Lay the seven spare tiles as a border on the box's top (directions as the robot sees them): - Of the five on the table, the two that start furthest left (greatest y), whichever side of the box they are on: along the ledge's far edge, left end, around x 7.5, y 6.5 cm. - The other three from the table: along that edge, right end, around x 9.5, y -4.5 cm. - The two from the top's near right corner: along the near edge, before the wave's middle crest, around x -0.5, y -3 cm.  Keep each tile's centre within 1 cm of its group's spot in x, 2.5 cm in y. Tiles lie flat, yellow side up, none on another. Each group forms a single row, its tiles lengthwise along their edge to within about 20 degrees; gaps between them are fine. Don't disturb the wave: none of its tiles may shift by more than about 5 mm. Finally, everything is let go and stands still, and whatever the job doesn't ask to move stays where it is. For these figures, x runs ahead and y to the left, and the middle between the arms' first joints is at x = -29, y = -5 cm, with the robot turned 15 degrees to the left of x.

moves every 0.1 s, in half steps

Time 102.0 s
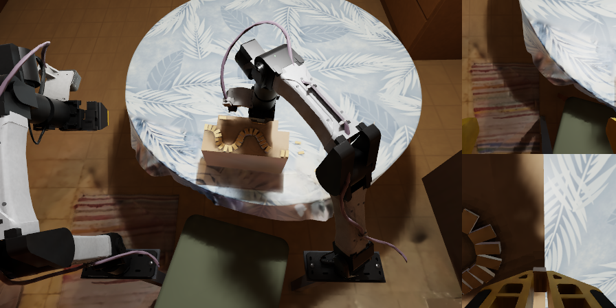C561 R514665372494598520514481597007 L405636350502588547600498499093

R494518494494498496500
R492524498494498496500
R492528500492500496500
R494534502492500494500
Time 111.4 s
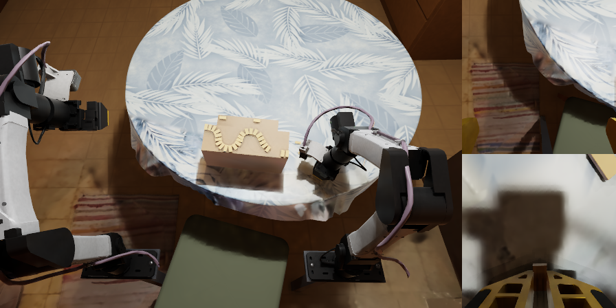C561 R563710348482598510554501584008 L405636350502588547600498499093

R500504498
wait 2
R502478508508502500500
R501450518520502499500
R501428524528500498500
R502410528536500500500
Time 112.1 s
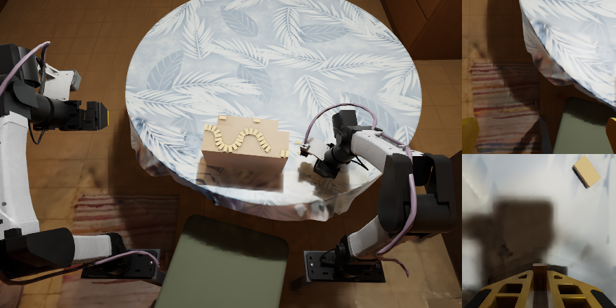C561 R563705350482597517554496584008 L405636350502588547600498499093

R498402530538500500500
R494396530538498500500
R482382535538494500500
R475366546538492500500
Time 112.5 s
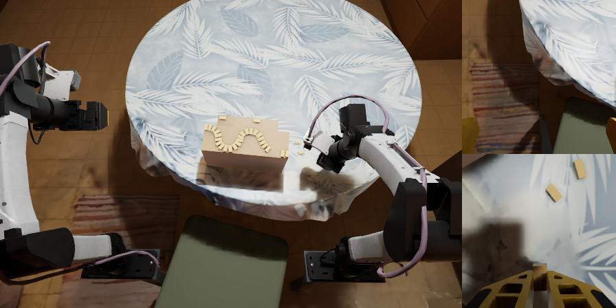C561 R563693352482594530553483583008 L405636350502588547600498499093

R455358559536486498500
R445358559532484498500
R431372556522480497500
R423386555516480497500
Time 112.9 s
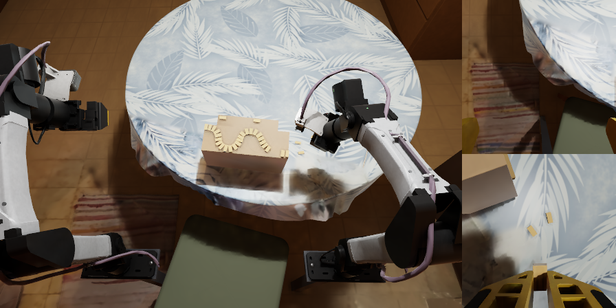C561 R553674360478590537542474587008 L405636350502588547600498499093

R421414551508480496500
R422432543504482496500
R430442538504486496500
R428452532502486494500
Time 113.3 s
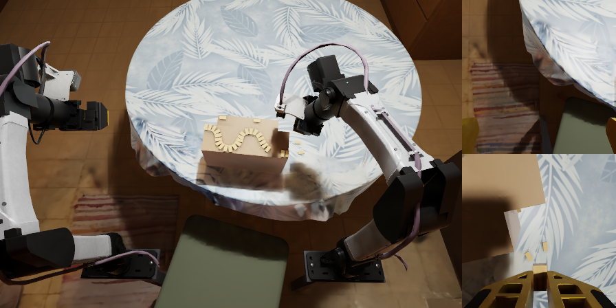C561 R540667366476592531530476592008 L405636350502588547600498499093

R426460528500486494500
R427468526500486494500
R449472521504492498500
R461476516504494498500
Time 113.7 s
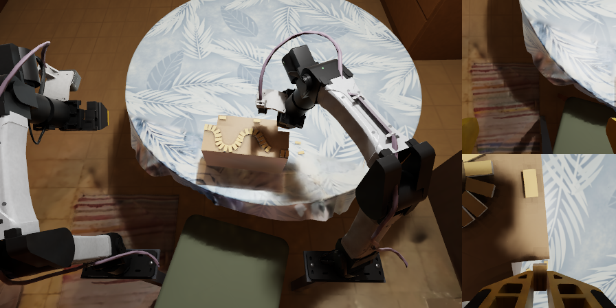C561 R530666369477594524520480596008 L405636350502588547600498499093

R465480510504496498500
R463482510504496498500
R466486508502496498500
R473484510504498498500
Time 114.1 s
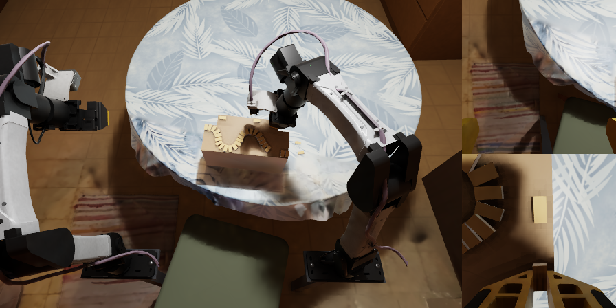C561 R525667369478595520516483597008 L405636350502588547600498499093

R475480510506498500500
R476480507506498500500
R476480507504498500500
R479480509
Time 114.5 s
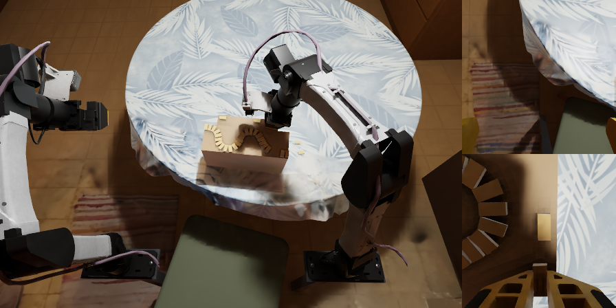C561 R522668369479596518513484598008 L405636350502588547600498499093

R481482509506500500500
R486478507506500500500
R490476507506502500500
R492476508508502502500
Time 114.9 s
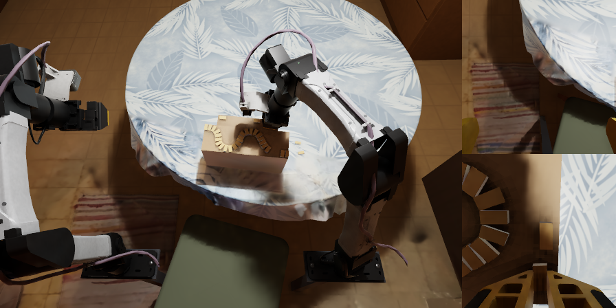C561 R520669369480596517512485598008 L405636350502588547600498499093

R492476508508502502500
R492476506508502502500
R492476506508502502500
R494480506506502502500
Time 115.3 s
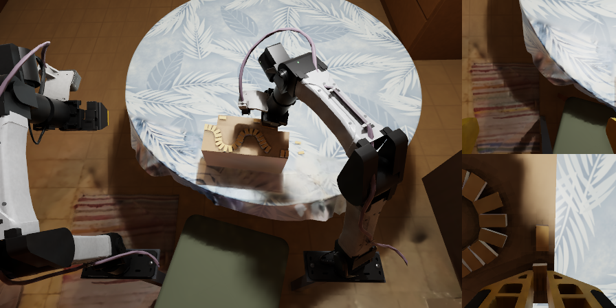C561 R520668370480596518512484598008 L405636350502588547600498499093

R498486504
R500490502
R500494500
R500494500
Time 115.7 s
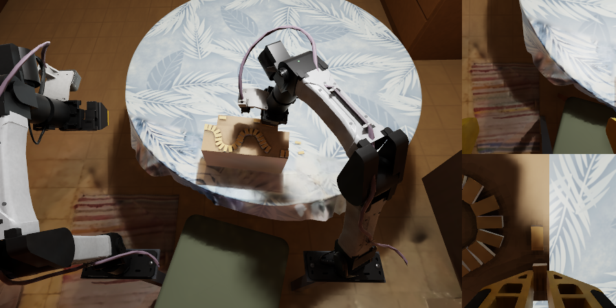C561 R520666370480596520513482598008 L405636350502588547600498499093

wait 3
R498506498
R498512500498500500500
R498518500496500498500
R498524500494500498500
R498528500494500496500
R496534500492500496500
R498530500492500496500
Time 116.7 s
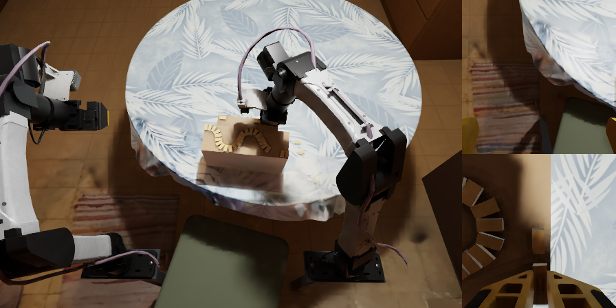C561 R519667370480596519513483598008 L405636350502588547600498499093

R500526500494502496500
R500520500
R500518500
R500518500
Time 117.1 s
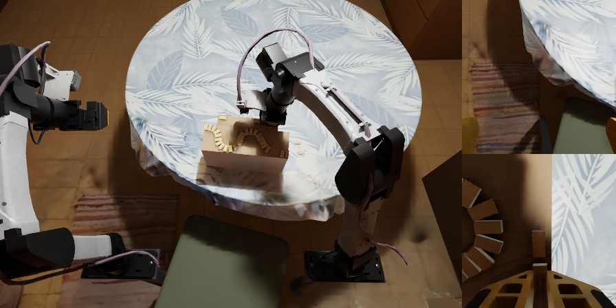C561 R519668370481596519514484598008 L405636350502588547600498499093

R500518500
R500516500
R500514500
R500510498
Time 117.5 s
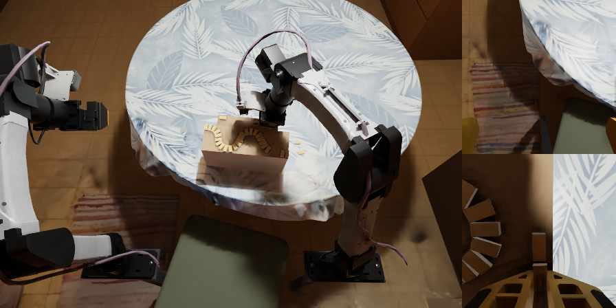C561 R519670371481597517514485598008 L405636350502588547600498499093

R500506498
R502504498
R502506498
R502504498
R502504498
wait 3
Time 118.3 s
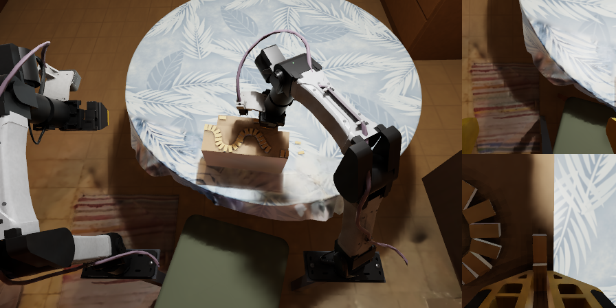C561 R519670371481597517514485598008 L405636350502588547600498499093

R502502498500498500510
R502502498500498500510
R502502498500500500506
hold
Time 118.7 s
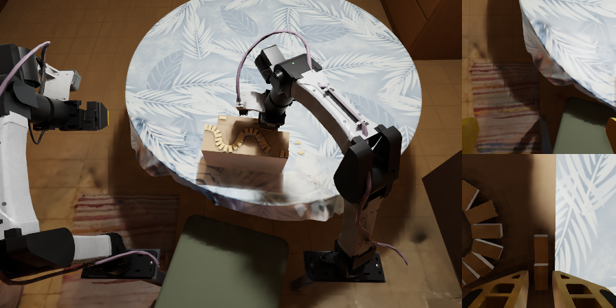C561 R519670370481597517514485598017 L405636350502588547600498499093

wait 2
R504476496506500504506
R506450494512500505506
R508430492517500509500
R509408489523500511500
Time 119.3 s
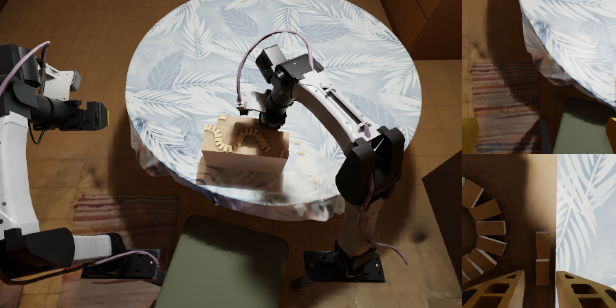C561 R519668370480596519514483598022 L405636350502588547600498499093

R513410489521512515500
R518426493515524515500
R522448499505538518507
R522464503499546518507
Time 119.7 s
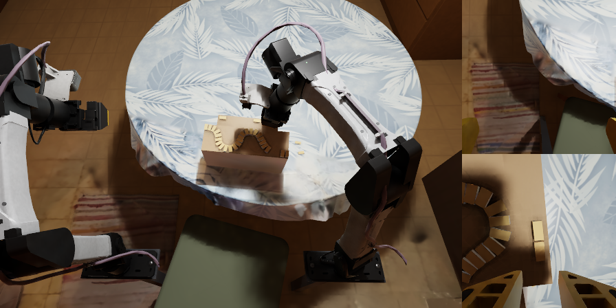C561 R520661368477594526524480595028 L405636350502588547600498499093

R526470504497552518500
R528468506497556520500
R530464506499558520500
R531464508499558520500
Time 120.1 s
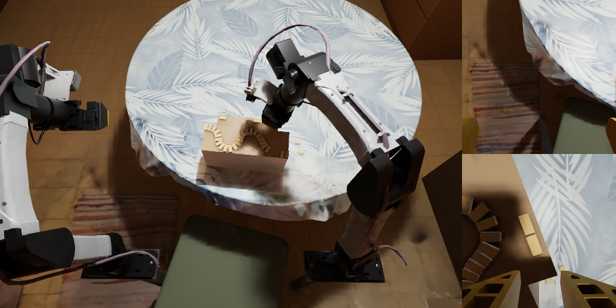C561 R522661369478594526549487586029 L405636350502588547600498499093

R531466508499558520500
R531468508499558520500
R530470506497558520500
R530470506497558520500
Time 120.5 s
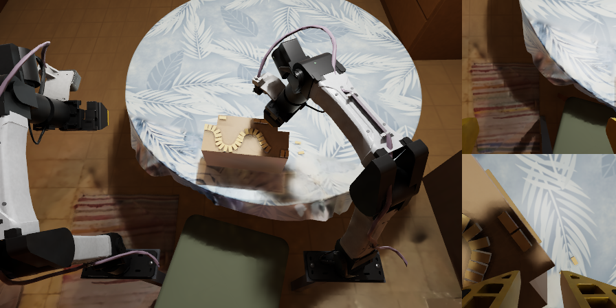C561 R525662370479594527571495571029 L405636350502588547600498499093

R531472508499558520500
R531472508499558520500
R530474506499558520500
R531474508499558520500
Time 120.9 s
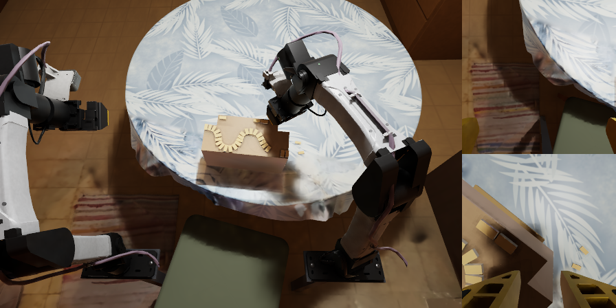C561 R528663371479594529587504549029 L405636350502588547600498499093

R530474506497558520500
R531476508497558520500
R531478508497558518500
R528478506499558518500
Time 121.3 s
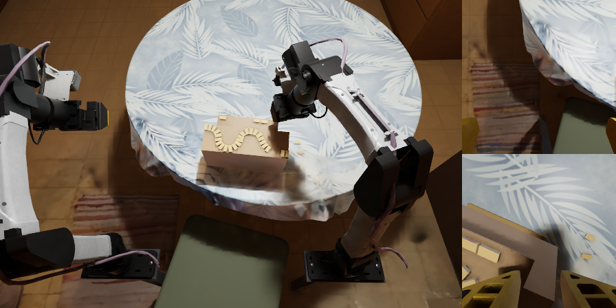C561 R531665371481594528596513523029 L405636350502588547600498499093

R529480508499556518500
R531482508499558518500
R533482508497558518500
R530484506497558518500
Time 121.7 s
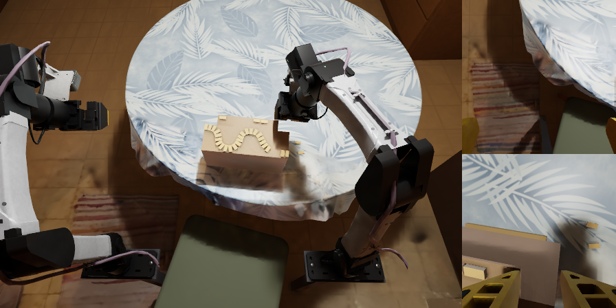C561 R533667372482594528598519500029 L405636350502588547600498499093

R531486508499558516500
R530490506497558516500
R530490506497558516500
R533490508497558516500
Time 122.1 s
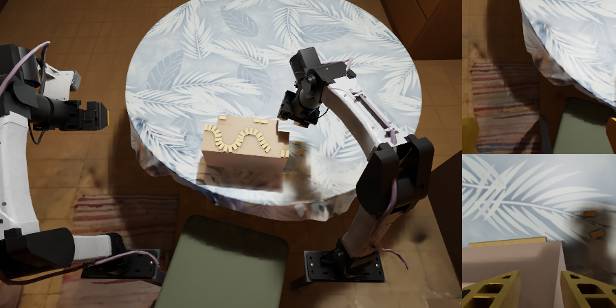C561 R536671373484595527592524469029 L405636350502588547600498499093

R531494508497558514500
R531498508497558514500
R531504508495558512500
R533510508493558512500
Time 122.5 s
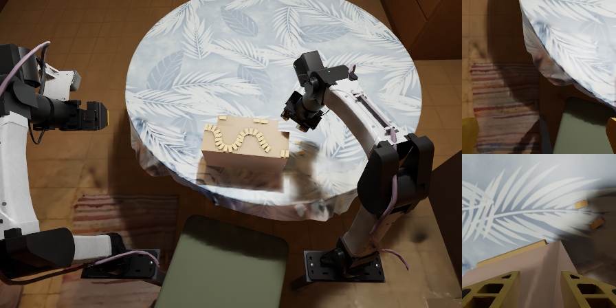C561 R539674373485596526579527444029 L405636350502588547600498499093

R533516508493558510500
R532524506491558511500
R532532506488558509500
R532538506486558507500
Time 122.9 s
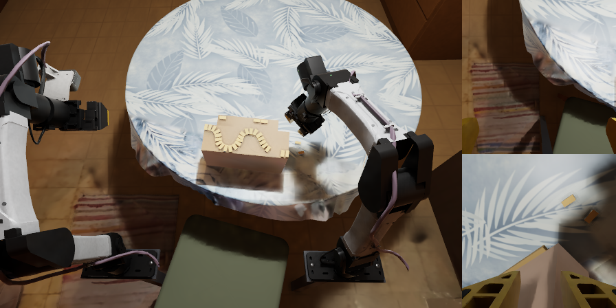C561 R542679373487596523559527424029 L405636350502588547600498499093

R532548504484558507500
R534554500484558505500
R534564496482556503500
R532564494480552501500
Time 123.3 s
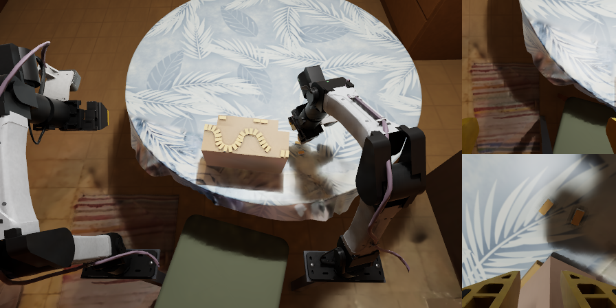C561 R545690372489598516537519409029 L405636350502588547600498499093

R528548496486540499500
R524538497490532499500
R522530499492524496500
R522530499492520496500
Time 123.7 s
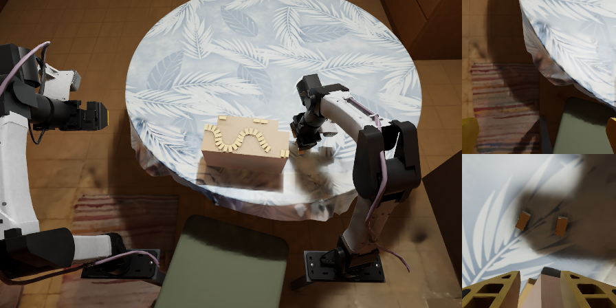C561 R547697370491599510523511403029 L405636350502588547600498499093

R522530499492516496500
R520524499496514496500
R518518501498512496500
R518514503498510496500
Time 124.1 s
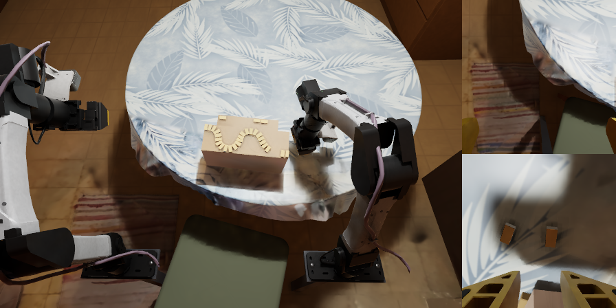C561 R548701368492599506518508402029 L405636350502588547600498499093

R518514503496510496500
R518516503496510496500
R518514503498510496500
R516508505500508496500
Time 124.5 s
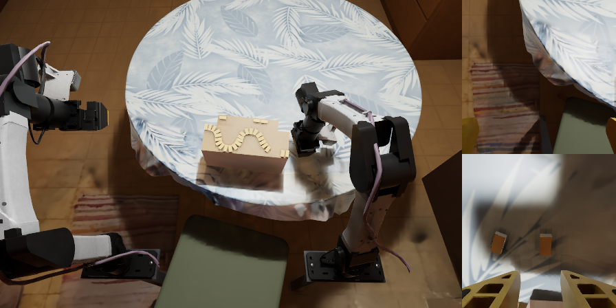C561 R548704367493600504516505401029 L405636350502588547600498499093

R516502507500506496500
R515498509
R515498509
R515496509
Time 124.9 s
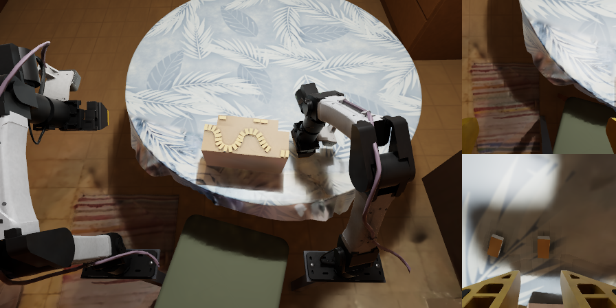C561 R548705367493600503515504401029 L405636350502588547600498499093

R515494509
R513496509
R508494508
R502494508
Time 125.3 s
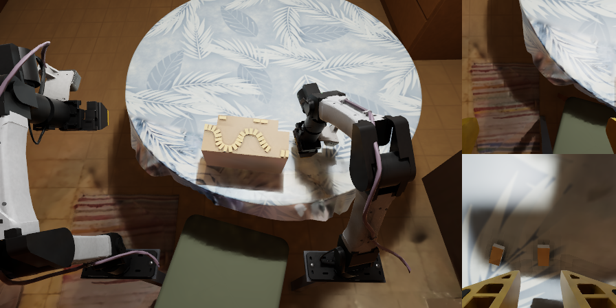C561 R550705368494600503514504401029 L405636350502588547600498499093

R500492508
R499492510
R498494508
R498496504
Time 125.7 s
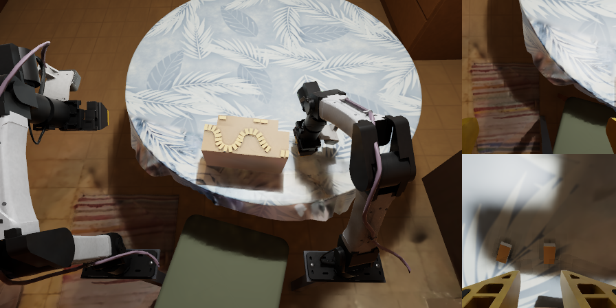C561 R550704369494600505514505401029 L405636350502588547600498499093

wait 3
R500510496496500500500
R500520494494502500500
R500522492494502500500
R502522492494502500500
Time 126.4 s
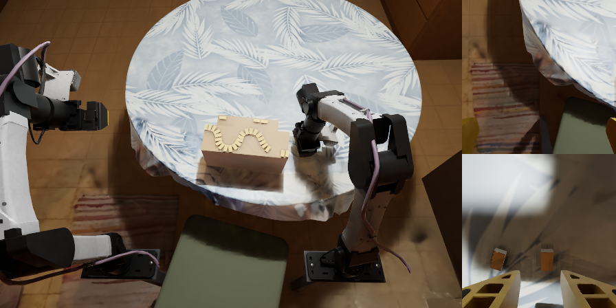C561 R550706368495600502513503401029 L405636350502588547600498499093

R501520490492502500500
R501522488492500498500
R499522488492500498500
R499520490494500500500
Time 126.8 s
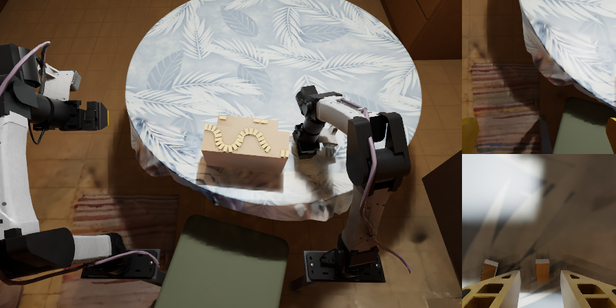C561 R551709367495600499512500401029 L405636350502588547600498499093

R500516492
R500512492
R500508492
R500508492
R500508492
R500508492
R500508492
R500508492
R500508492
R500508492
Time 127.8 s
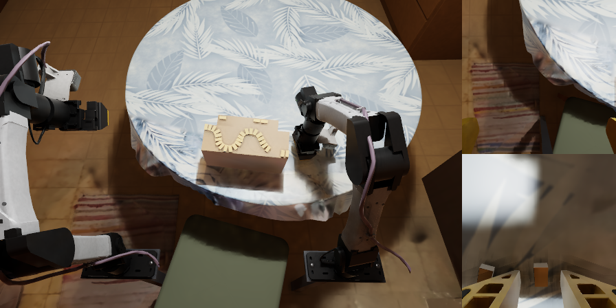C561 R551710367496600498512499401029 L405636350502588547600498499093

R500508492496500500477
R500508492496500500477
R499508488496500500491
R499506488
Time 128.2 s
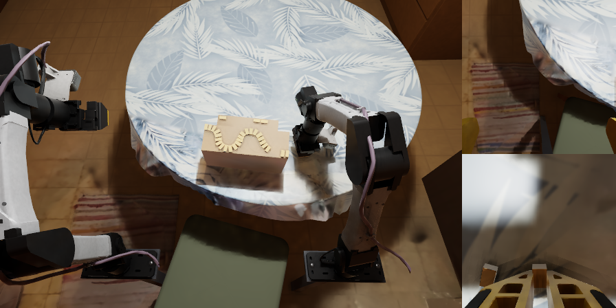C561 R551710368495600499512500401008 L405636350502588547600498499093

R499506488
R499506488
R498480496504500502500
R496454502512500503500
R496432508518500505500
R495410518526500506500
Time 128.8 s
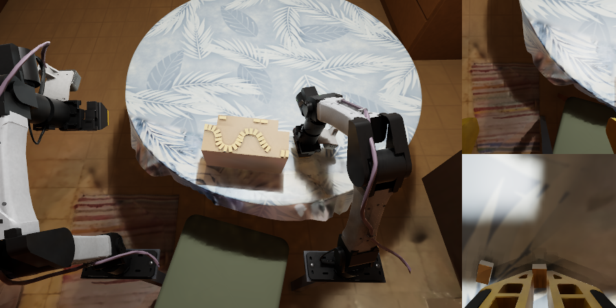C561 R551708367495600501512501401008 L405636350502588547600498499093

R490384537526494504500
R487370545522488503500
R479366557524472501500
R472366564528458498500
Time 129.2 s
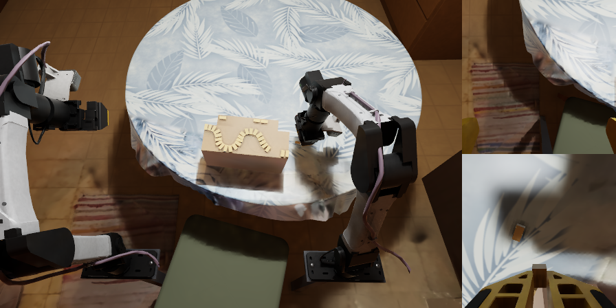C561 R550695370494600504515505401008 L405636350502588547600498499093

R471386548526448496500
R472404536524442495500
R471424524519438491500
R473430520517438489500
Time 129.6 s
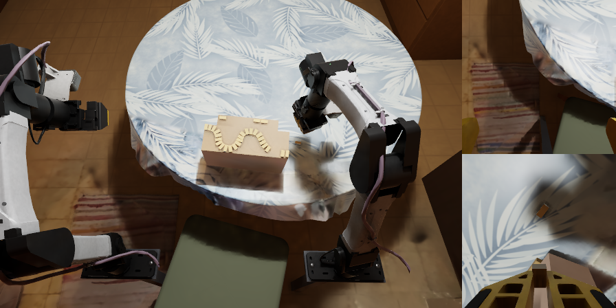C561 R548682374493599509537511408008 L405636350502588547600498499093

R473438518517436489500
R475444518517436487500
R475446516517436487500
R475448514515436487500
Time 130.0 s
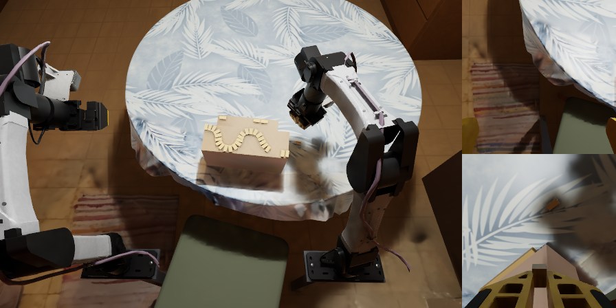C561 R544676374494599510564511424008 L405636350502588547600498499093

R477450511515438487500
R477452511517438487500
R477454509515436487500
R477454509515436487500
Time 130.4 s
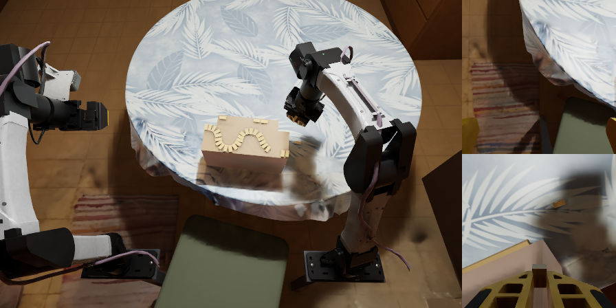C561 R542674374496599511581510442008 L405636350502588547600498499093

R477454509515436489500
R476456507515436489500
R474458508515436487500
R474458508515436487500
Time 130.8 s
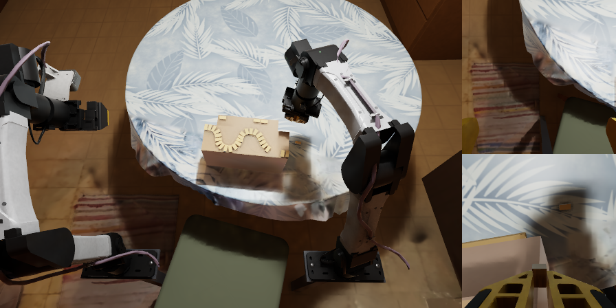C561 R540671373497599512595507471008 L405636350502588547600498499093

R474460506513438487500
R476462505513438487500
R476462505513438487500
R476462505513436487500
